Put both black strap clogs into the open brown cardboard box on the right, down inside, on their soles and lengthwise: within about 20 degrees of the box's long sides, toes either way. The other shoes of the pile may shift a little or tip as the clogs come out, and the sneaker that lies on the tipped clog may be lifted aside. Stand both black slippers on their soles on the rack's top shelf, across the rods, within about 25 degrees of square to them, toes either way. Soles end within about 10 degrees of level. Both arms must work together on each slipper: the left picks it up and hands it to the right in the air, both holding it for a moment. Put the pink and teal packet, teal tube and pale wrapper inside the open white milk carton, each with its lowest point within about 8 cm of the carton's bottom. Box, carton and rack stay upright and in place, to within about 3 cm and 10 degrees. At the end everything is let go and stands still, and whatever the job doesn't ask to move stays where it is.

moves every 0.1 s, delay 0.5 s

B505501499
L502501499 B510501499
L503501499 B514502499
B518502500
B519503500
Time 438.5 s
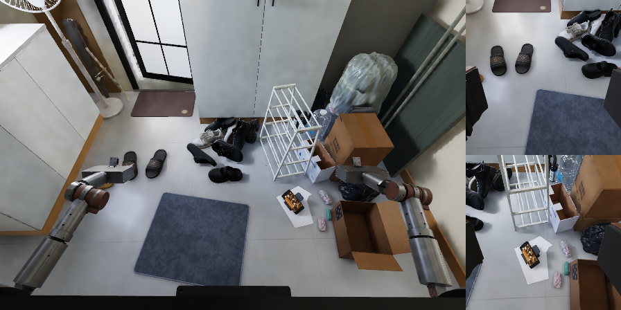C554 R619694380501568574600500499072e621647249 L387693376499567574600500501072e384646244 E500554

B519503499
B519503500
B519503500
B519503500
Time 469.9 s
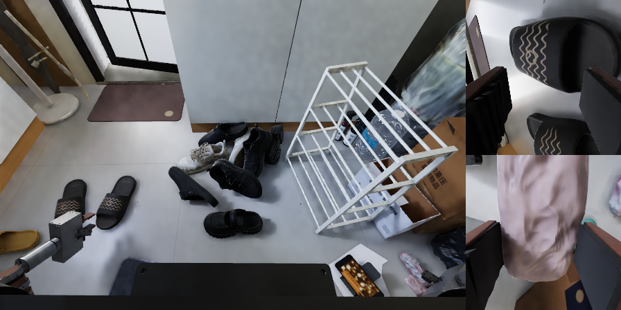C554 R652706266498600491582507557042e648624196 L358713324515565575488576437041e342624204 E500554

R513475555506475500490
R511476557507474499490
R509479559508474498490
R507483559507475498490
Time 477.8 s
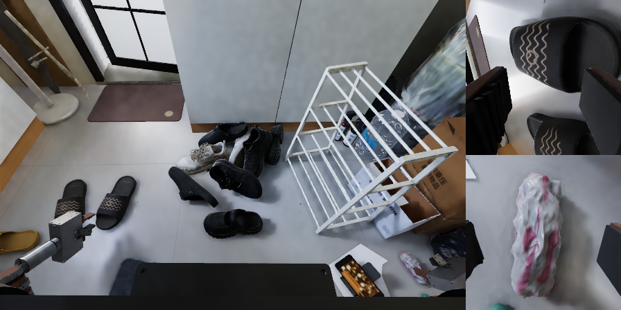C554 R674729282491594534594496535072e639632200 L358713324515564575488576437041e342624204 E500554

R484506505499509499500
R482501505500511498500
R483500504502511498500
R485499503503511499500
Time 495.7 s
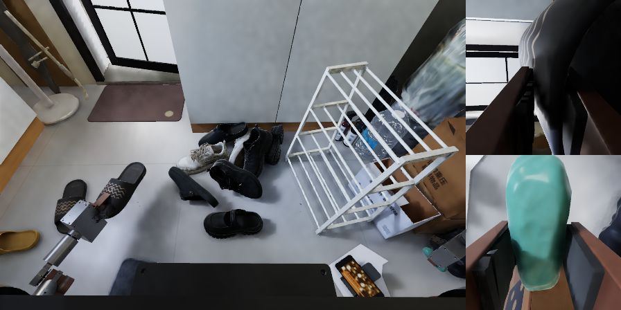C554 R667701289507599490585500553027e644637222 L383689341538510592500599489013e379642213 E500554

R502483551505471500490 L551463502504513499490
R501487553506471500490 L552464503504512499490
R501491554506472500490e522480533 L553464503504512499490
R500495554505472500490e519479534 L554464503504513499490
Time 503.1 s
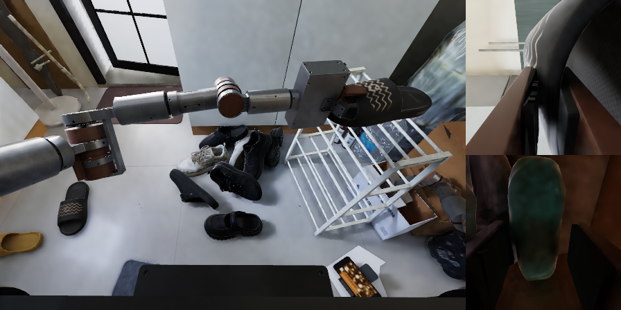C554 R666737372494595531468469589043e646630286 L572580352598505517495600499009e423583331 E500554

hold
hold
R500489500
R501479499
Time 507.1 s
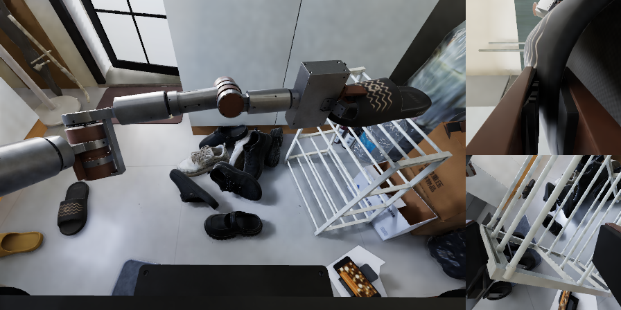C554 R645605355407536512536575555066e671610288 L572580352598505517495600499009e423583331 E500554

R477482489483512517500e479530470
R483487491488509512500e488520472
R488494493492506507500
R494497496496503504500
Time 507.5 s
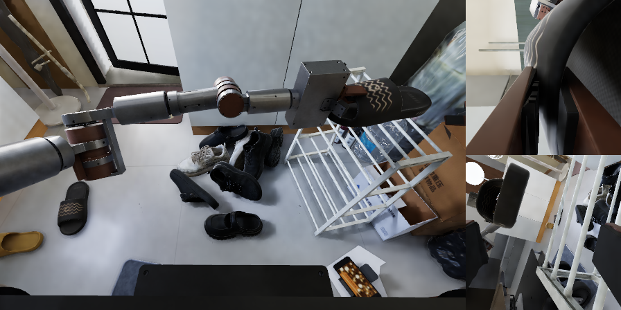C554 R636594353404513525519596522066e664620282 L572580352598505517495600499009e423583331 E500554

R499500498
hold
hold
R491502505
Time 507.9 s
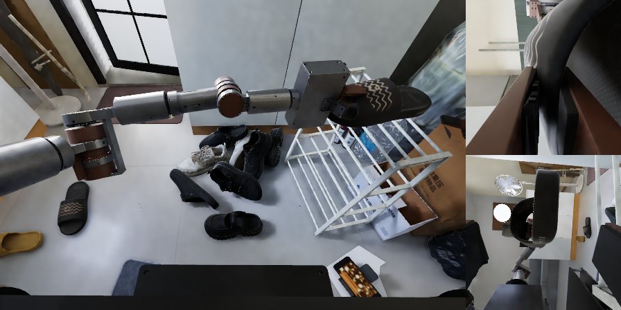C554 R628588350407501537501600501066e657630274 L572580351598505517495600499009e423583331 E500554

R482505510
R470505515
R461505518
R468502513e488504504
R477500509e494502502
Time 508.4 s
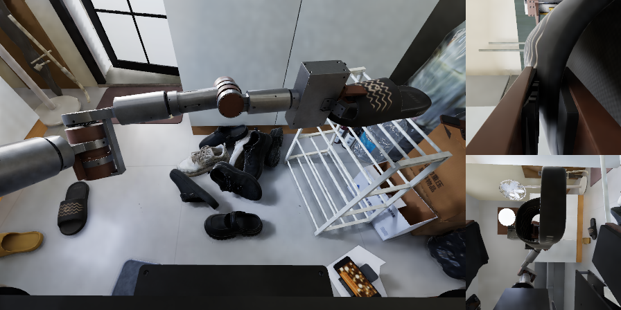C554 R627589350408500538500600500066e654632273 L572580351598505517495600499009e423583331 E500554

R488500504
R497499500
hold
hold
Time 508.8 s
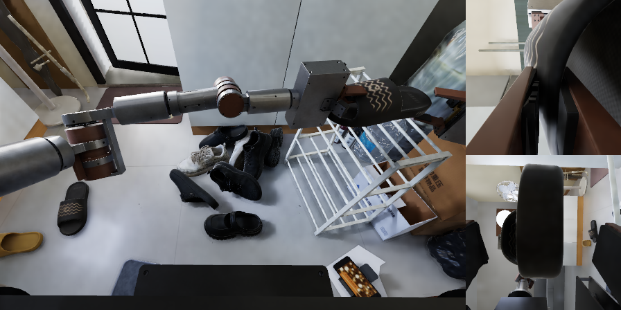C554 R613591357407500538500600500066e649634275 L572580352598505517495600499009e423583331 E500554

hold
R500500500500500500460
R500500500500500500460
R500500500500500500460
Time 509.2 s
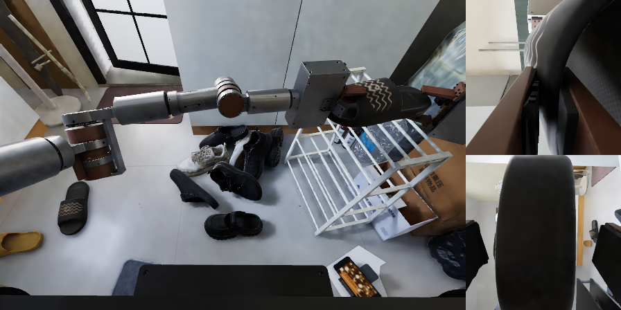C554 R610591358407500538500600500066e648635275 L572580352598505517495600499009e423583331 E500554

R500500500500500500470
R500500500500500500476
R500500500500500500476
R500499500500500500476
hold
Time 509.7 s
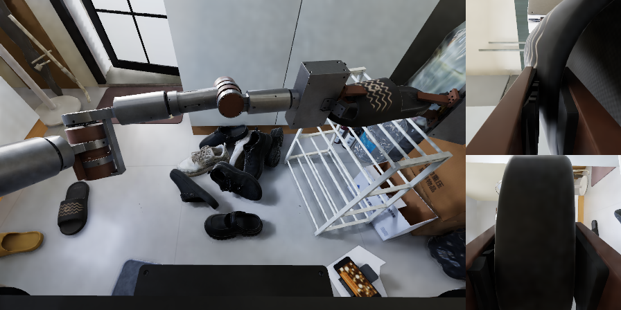C554 R610591358407500538500600500025e648635275 L572580351598505517495600500009e423582331 E500554

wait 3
L500499500498499511528
L499499500496499523528
L499494503499499522513
L500492501500501514500e515483497
L490493498501501508500e501503499
L481489495
L464487494
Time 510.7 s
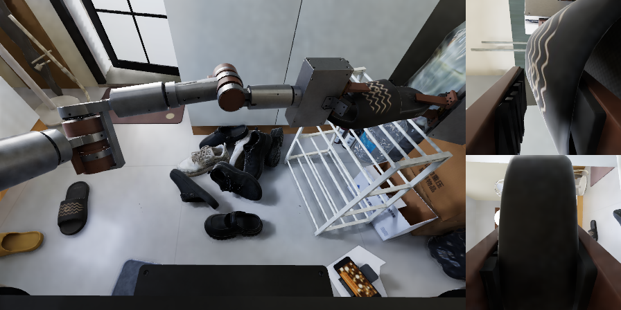C554 R610591358407501538501600500024e648635275 L572579351596522517479598494036e425577332 E500554

L450484493e459515509
L444504497501500500500e454537503
L443524500
L444538502500499499500
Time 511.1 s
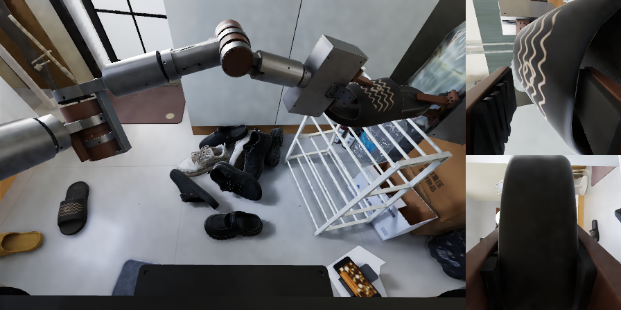C554 R610591358407500538500600500023e648635275 L568576350593534516466594493036e424571334 E500554

L445544503e449553484
R507502508 L446547503499498501500e451554477
R513504516 L447544501498497500500
R522505528 L445545501499497500500
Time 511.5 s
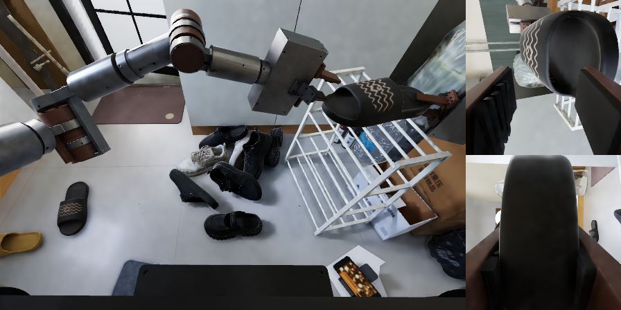C554 R610591358407500538500600500023e648635275 L545577348593534516467594493036e405582335 E500554

R530507537 L445546502499497501500
R534507542500501500490 L445546502499496502500e448526465
R536507545 L445545501499495501500e449523461
R534511543500501500490 L444544500498494501500
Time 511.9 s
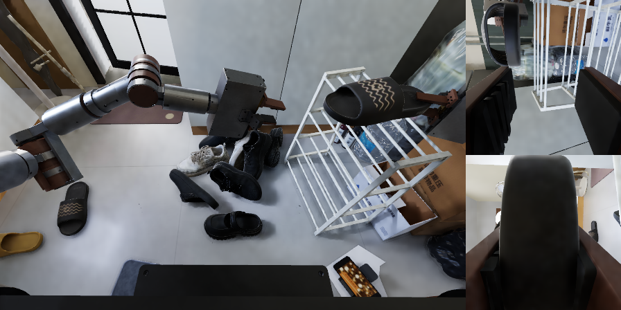C554 R613592361408500538500600500023e650632279 L521596348592534518468594489036e382599328 E500554

R532513540 L443545499498494502500
R519525524 L443544498498493502500
R507533509500501501490 L443544497498492503500
R502530503 L443543496498492503500
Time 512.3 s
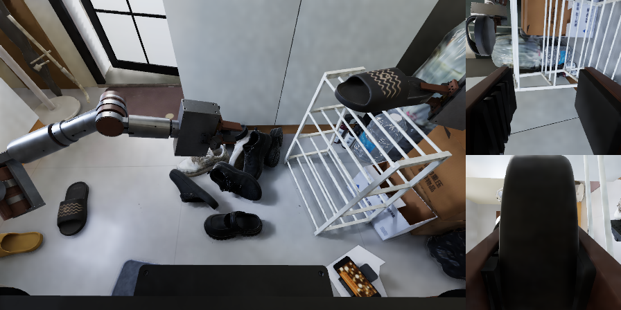C554 R627597379408500539500600500023e655623290 L498614349591534524469594485036e359608314 E500554

R500522501 L442543496498491503500
R500510500 L442543495498490503500e467491458
L442541493498490503500
L441541492497489503500
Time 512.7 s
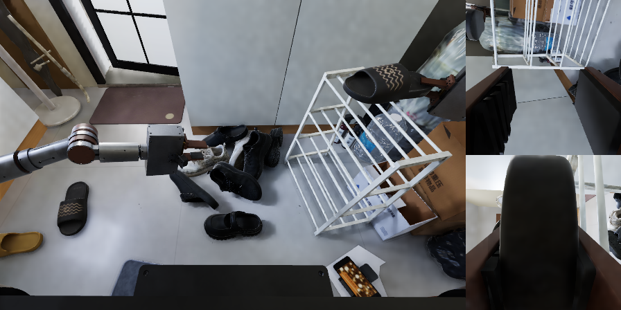C554 R636608390408500540500600501023e658613300 L473632348587536532470593478036e337609298 E500554

L441541491497488504500
L441539490497487504500e484498452
L440538490497487504500
L440538488497486504500
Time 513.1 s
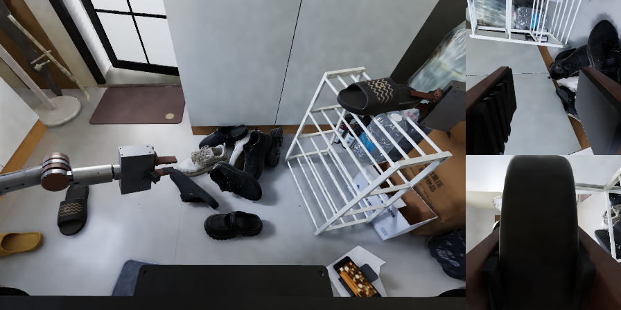C554 R636614390408500540500600500023e657613300 L448649347581539544472591470036e322605281 E500554

L440537487497485504500
L441537487496485504500
L440536487496484504500e501499460
L440534486497484504500
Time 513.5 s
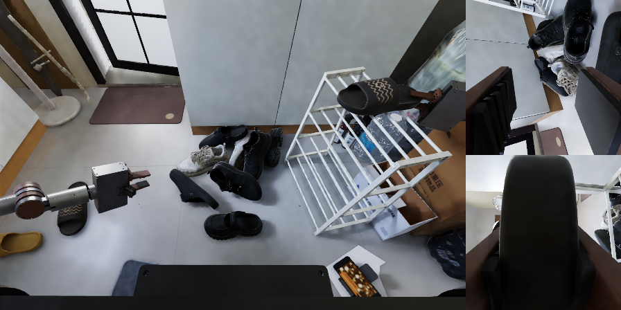C554 R636614390408500540500600500023e657613300 L423665344569545557475588460036e315602261 E500554

L440534485496483504500
L440533485496482505500e517513453
L440532485497482505500
L441532485497482504500
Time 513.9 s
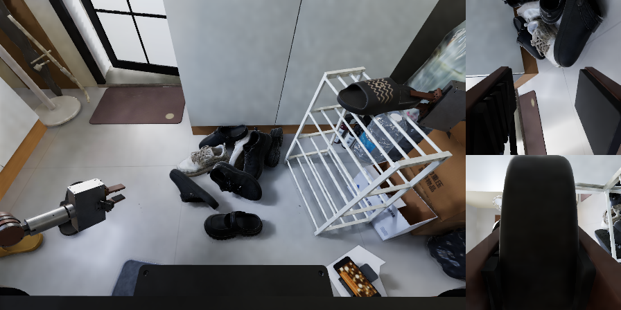C554 R636614390408500540500600500023e657613300 L400679340553550568481585452036e314602244 E500554

L440532485497481504500
L440532485497480504500e536524466
L441531485496480504500e541528471
L445528488497482504500
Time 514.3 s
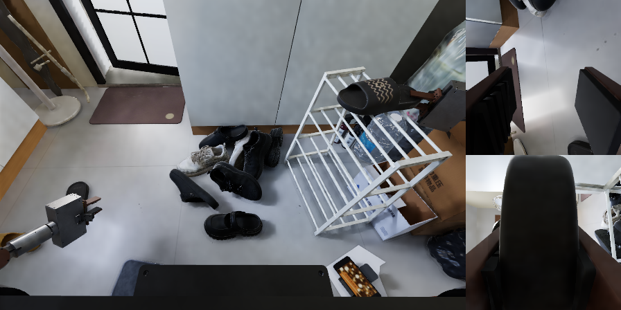C554 R636614390408500540500600500023e657613300 L370695334527557577493581442036e320606225 E500554

L449526489498483504500
L464519492498488503500e537524492
L477512495499492502500e529518496
L489506498500496502500
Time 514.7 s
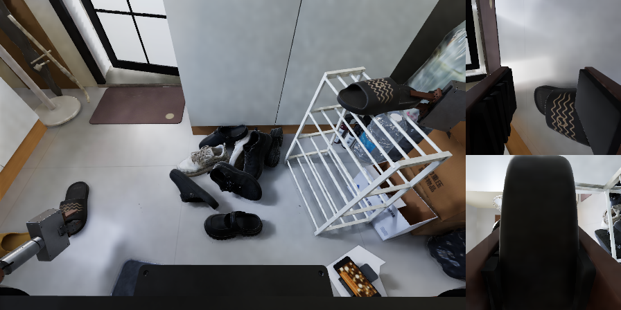C554 R636614390408500540500600500023e657613300 L343709327499562578506578438036e332615212 E500554

L499501500
L500500500
hold
hold
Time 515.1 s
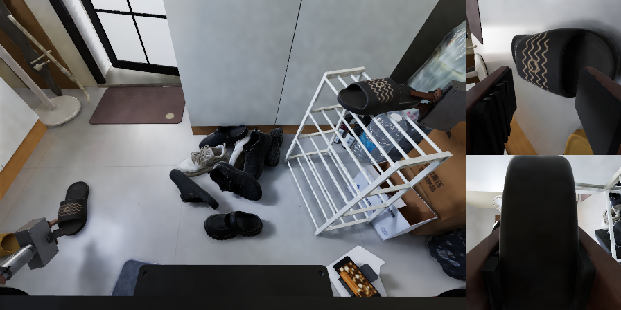C554 R636614390408500540500600500023e657613300 L326717324482564575516577438036e344623207 E500554

hold
hold
R500500500500500500535 L498509506504500502505
R499500500500500500535 L496518512509499503505
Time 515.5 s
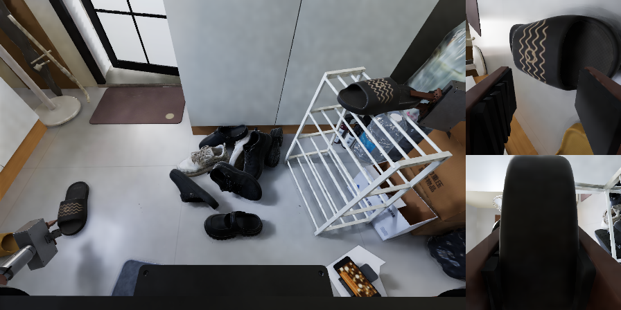C554 R636614390408500540500600500023e657613300 L325718323481564574518577439036e347625207 E500554

R500500500500500500522 L497528517511501504500e478506554
L495532524514500505500e502523563
R507500497 L495524526511501504500
R513500494 L495516526508501502500
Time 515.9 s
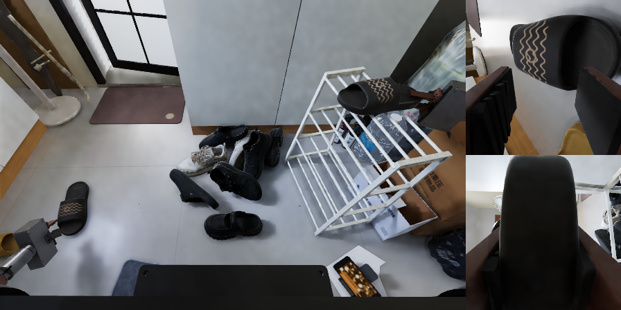C554 R636614390408500540500600500035e657613300 L324719325478561577518580442040e345626213 E500554

R521499492 L495511524507500502500
R527500489 L497509521505500502500
R522499491 L500504513
R516499494 L501500505
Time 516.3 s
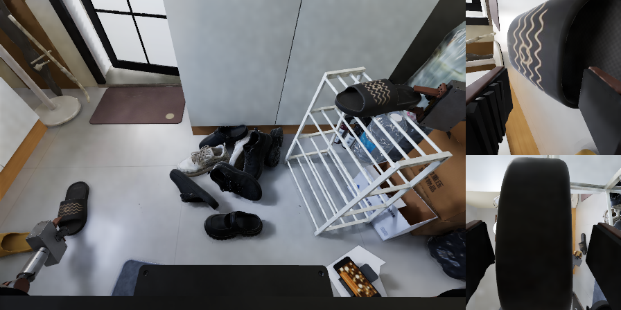C554 R637614390408500539499600500057e658612300 L321731333475545586513589457041e339629234 E500554

R508500497
R502499500
hold
hold
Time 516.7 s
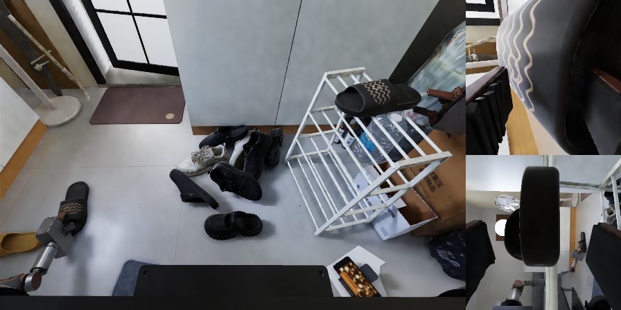C554 R647614385408499540499600500057e662609300 L319734342474537589511593464041e345635249 E500554

hold
L500500500500500500460
L500500500500500500460
L500500500500500500476
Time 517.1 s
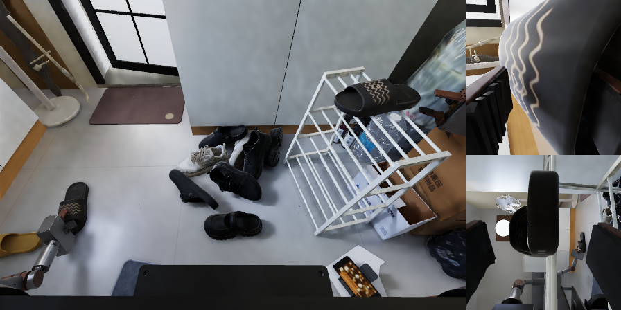C554 R649613385408499540499600500057e664607300 L319734341474537589511593464041e346635250 E500554

L500500500500500500478
L500500500499500500479
L500500499500500500479
hold
hold
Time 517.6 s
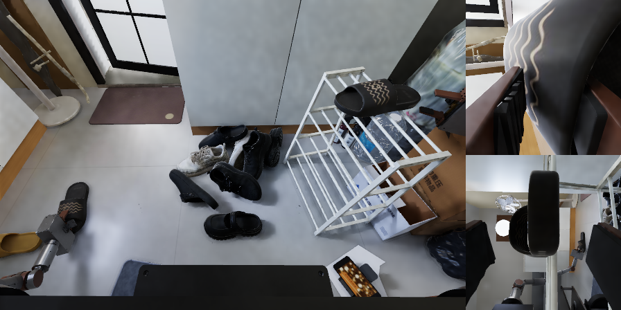C554 R649613385408499540499600500057e664607300 L319733342474536590511593466023e345635250 E500554

hold
hold
R500500500500500500508 L501488498505500502490
R500500500500500500508 L501475496509500503490
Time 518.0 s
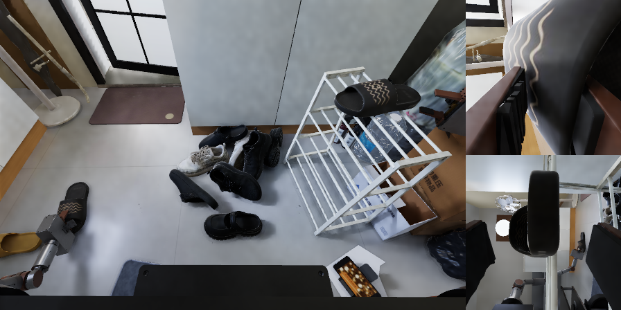C554 R649613385408499540499600500057e664607300 L319733342474536590511593466022e345635250 E500554

L509465495512502502482
L517457494515505502484
L534461497509510500485
L549466501504514498486
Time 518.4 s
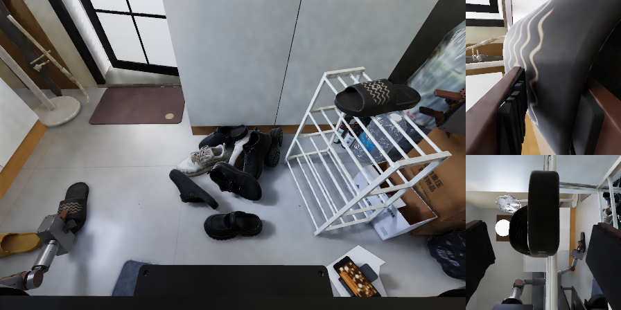C554 R649613385408499540499600500064e664607300 L319731342474532591509595469020e345635248 E500554

L553467501503515497490
L554468502503515496490
L555468502503516497490e478482500
L555468502503516498490e478483506
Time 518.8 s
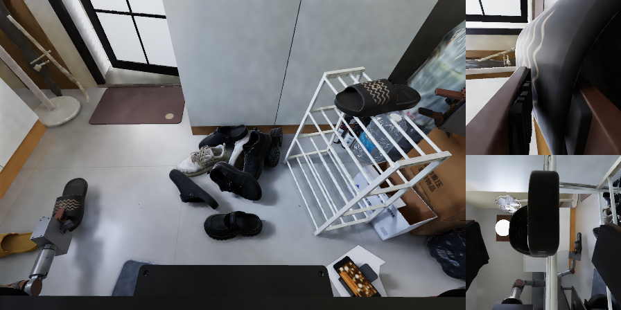C554 R649613385408499540499600500065e664607300 L329716340481518597505598483015e342633240 E500554

L555468502503516497490
L556468502503515497490
L556468502503515498490
L555468501503515498490
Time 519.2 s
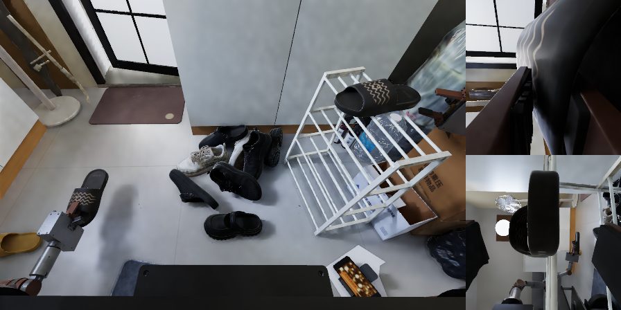C554 R649613385408499540499600500065e664607300 L353702341506513599506599486015e334626234 E500554

L555467501503515498490
L555467502503515498490
L555466502503514498490
L555466502503513498490
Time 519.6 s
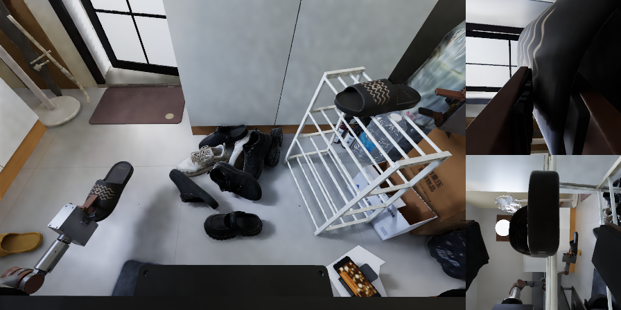C554 R649613385408499540499600500065e664607300 L378688342529509595506599489015e328621237 E500554

L555465501503513498490e496495528
L554464501503513498490e497496531
R505497492 L554464501503513499490
R509493485500501499500 L554464501503513499490
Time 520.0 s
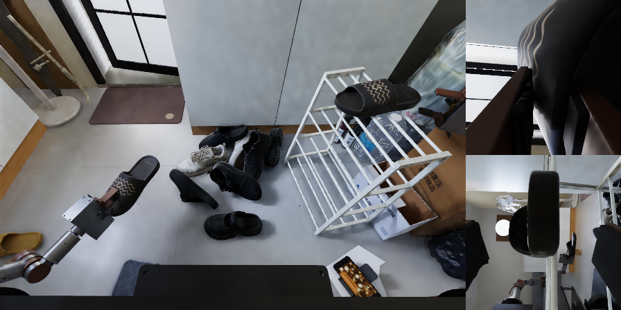C554 R649613385408499540499600500065e664607300 L403675342550505586506599491014e324618245 E500554

R509489472499502498500 L554463501503512498490
R508485460499502497500 L554462501503512499490
R492482458499501497500 L554462501503512499490
R475479460 L553461501503511499490
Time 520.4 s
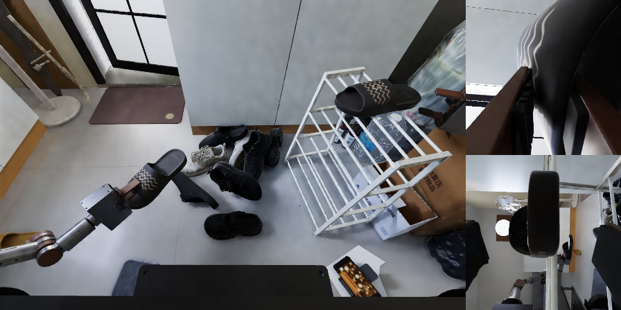C554 R649612384408499539499600501065e664609297 L427661342567501575506600494014e324617256 E500554

R468478464 L553461500503510499490
R465475468500499500500 L553461500502510498490
R466476472501498501500 L553460501502510499490e527506537
R468478475501497502500 L554460501502509499490e532506537
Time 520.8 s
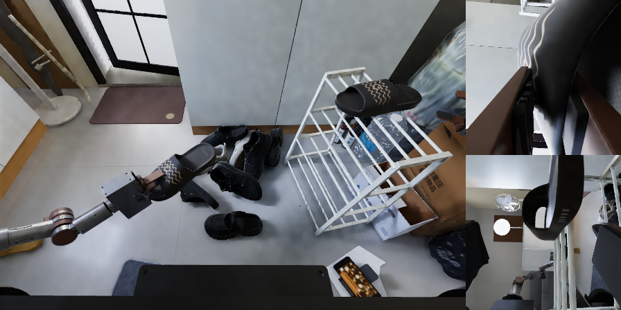C554 R650604369409503542503600500065e666617284 L451646342580499560505600496014e328619267 E500554

R476484482500497502500 L554460501502509499490
R484489489 L553460500502509499490
R493495495e504500492 L553460501502508499490
R499499498e507497492 L554461502501508500490
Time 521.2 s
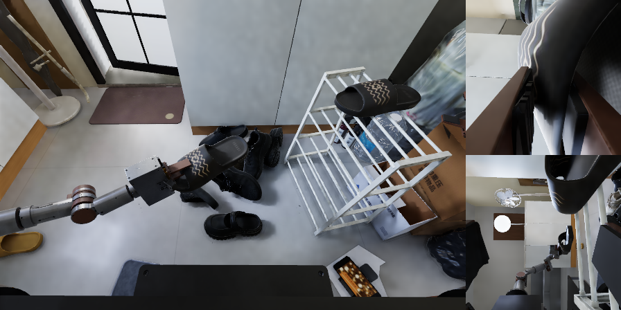C554 R635593355409502540502600500065e662627273 L474631341588497547504600498014e339623281 E500554

L554460503501507500490
L554460503501506499490
L555460504501506499490
L555462503501506500490
